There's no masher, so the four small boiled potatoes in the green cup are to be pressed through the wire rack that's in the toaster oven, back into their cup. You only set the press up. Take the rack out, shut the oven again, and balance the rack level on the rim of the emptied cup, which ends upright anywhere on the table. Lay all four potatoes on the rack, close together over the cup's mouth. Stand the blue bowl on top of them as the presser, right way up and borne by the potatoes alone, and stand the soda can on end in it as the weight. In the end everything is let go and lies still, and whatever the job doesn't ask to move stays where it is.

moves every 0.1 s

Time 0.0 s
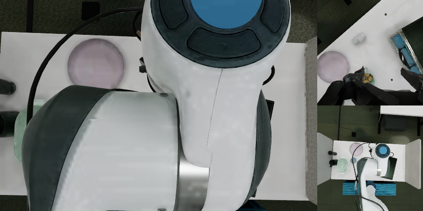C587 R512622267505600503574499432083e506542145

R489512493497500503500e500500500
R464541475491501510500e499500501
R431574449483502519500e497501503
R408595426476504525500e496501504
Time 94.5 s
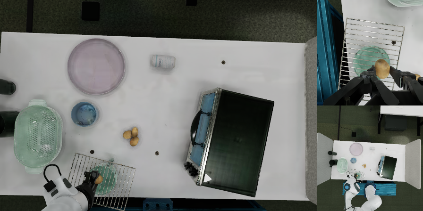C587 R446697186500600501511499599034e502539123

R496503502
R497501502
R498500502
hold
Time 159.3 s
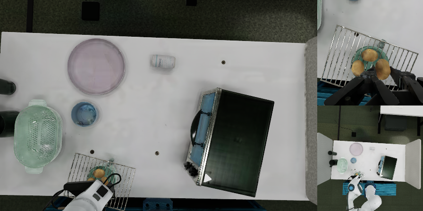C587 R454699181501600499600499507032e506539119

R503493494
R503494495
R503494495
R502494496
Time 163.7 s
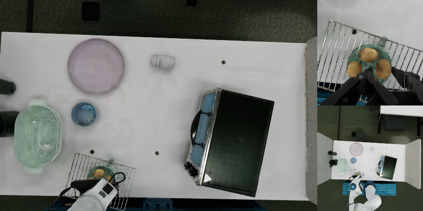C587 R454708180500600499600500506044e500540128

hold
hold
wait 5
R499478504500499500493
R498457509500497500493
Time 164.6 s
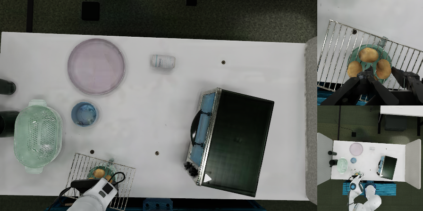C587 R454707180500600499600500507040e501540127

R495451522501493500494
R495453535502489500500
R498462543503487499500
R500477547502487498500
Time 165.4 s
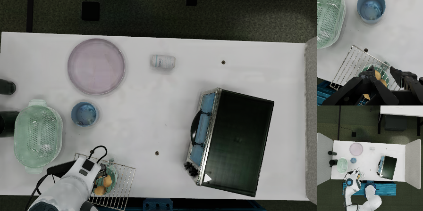C587 R446689202496600501596504528037e504539127

R496510554499489495500
R495510554499489495500
R495510554498489495500
R495509555499489495500
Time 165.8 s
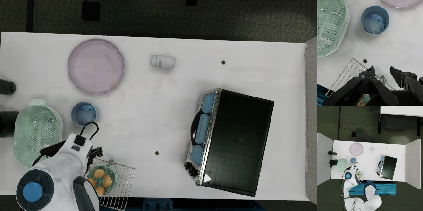C587 R443690216496600501592503538037e497541138

R498508541499492495500
R498508541499492495500
R498508542499491495500
R497506548499490496500
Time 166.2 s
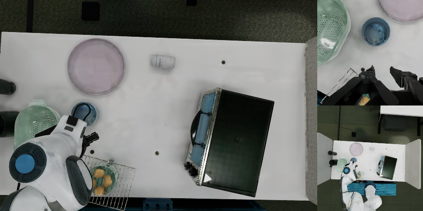C587 R440690227496600500589503546037e492544147

R496511552500489496500
R496516554500489496500
R496521553499489495500
R496529550499489495500
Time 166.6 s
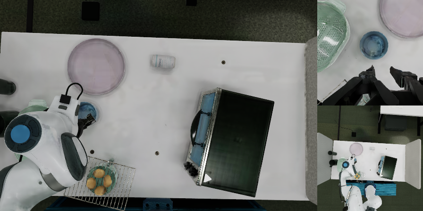C587 R437692241496600501583503555037e487548156

R496535548499489495500
R497537543499489496500
R500531533499492496500
R501529527499493496500
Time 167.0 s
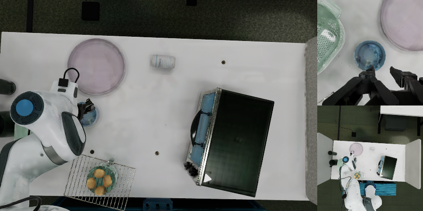C587 R435701252497600500578502562037e482555167

R502525521500494497500
R502523518500495497500
R502521516500495497500
R502519515501496497500
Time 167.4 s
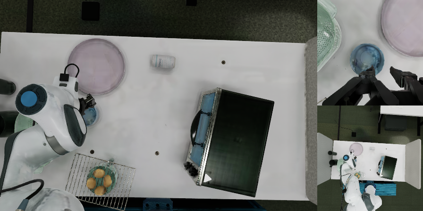C587 R434705255498600499575502566037e480559171

R501517514501497498500
R501516513501497498500
R501515513501497498500
R501515513501497498500
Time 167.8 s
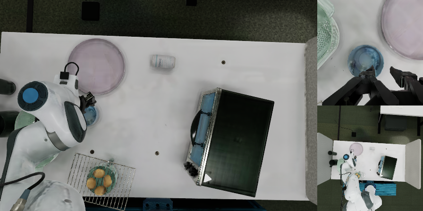C587 R434709257499600499574502567037e479562174

R501515513501497498500
R502513511501498498500
R502511510
R503509508
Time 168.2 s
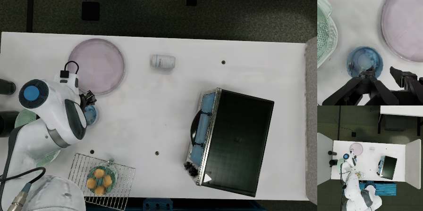C587 R433710258499600499573502568037e478563175

R503508507
R503507507
R503507507
R502506506
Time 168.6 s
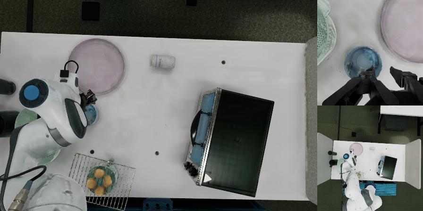C587 R434711259500600499572501569037e478564176

R501505505
R500503503
hold
hold
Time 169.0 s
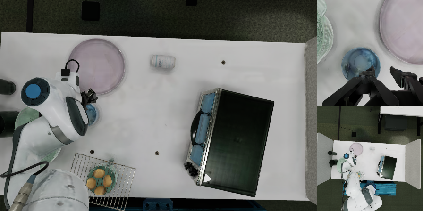C587 R434713260500600499572500569037e478565177

R499498499
R500498499
R501499498
R501499498
R501499498
R501499498
R501499498
R501499498
R501507498
R501514497
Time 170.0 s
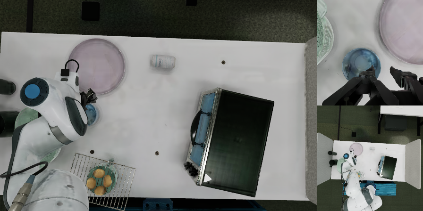C587 R434713260500600500572500569037e478565178

R501519497
R500522498
R500521499
R499516499
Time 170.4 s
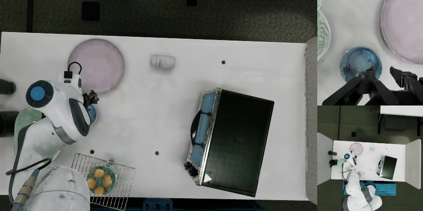C587 R434718259501600499573500569037e478567179

R499513500
R498512500
R498512500
R498513500
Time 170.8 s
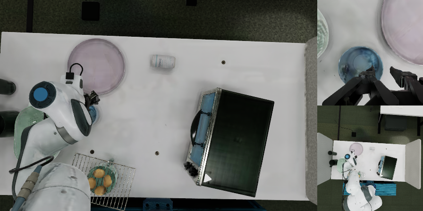C587 R435720259501600499573500569037e477568180

R498511500
R498508501
R498506501
R498504501
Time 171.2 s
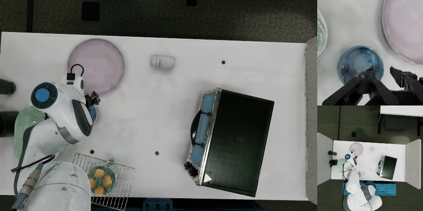C587 R435722259501600499572500569037e477569180

R498504502
R498504502
R498504501
R498503501
R498502501
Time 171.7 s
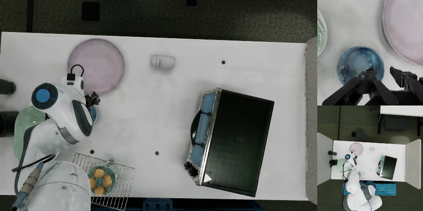C587 R434722258500600499572500569037e476570181

R499500502
R500499502
R501499502
hold
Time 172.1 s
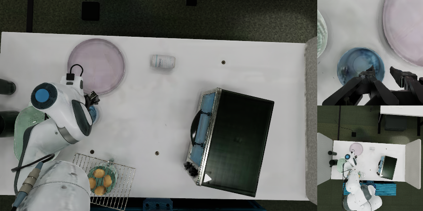C587 R434723259500600500572500569037e476570181

hold
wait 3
R501500500500500500462
R501500500500500500462
R500500499500500500464
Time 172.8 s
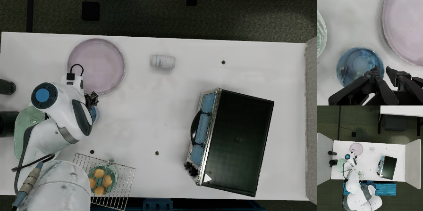C587 R434723259500600500572500569012e476570181

R500500499500499500480
R500499499500500500494
R501498498500500500494
R501498498500500500494
R501498498
R501498498
R501498498
R501498498
R501498498
R501498498
R501498498
R501498498
R501498498
R501498498
R501498498
R502498498
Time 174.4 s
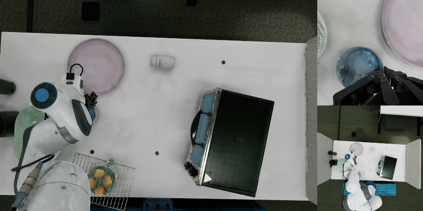C587 R434722259500600500572500569005e476570181

R502499497
R501500498
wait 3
R501493499
R501485499
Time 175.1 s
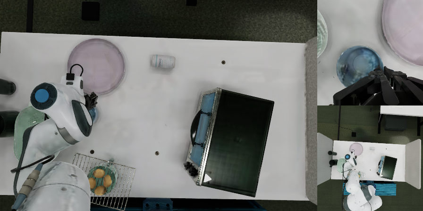C587 R434721259500600500572500569004e477569180

R501465495500497500495
R502447491499495500495
R503432483499491500495
R504423476499488500495
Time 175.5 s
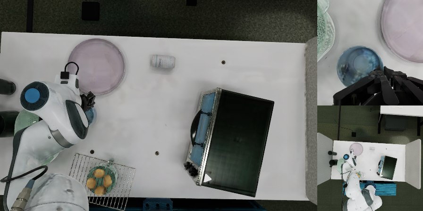C587 R435709258501600500570499571004e480562174

R505426464499484501495
R506431455499481501495
R508448450500481501495
R510463448500481500495
